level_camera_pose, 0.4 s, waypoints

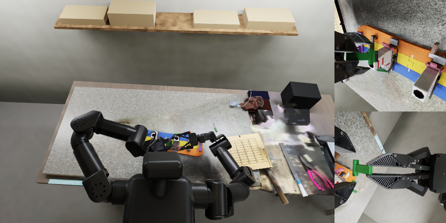R 29 1182 501, -98 16 -14, -20 -44 88, 53. L 18 1140 483, 48 76 44, -25 -37 90, 15. Camera 1344, 0 85 53, 100 0 0
R507796375402516486480456588053 L504785371548576544475463590015

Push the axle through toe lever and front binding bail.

R513795376402516486480456588054 L504785371548576544475463590000
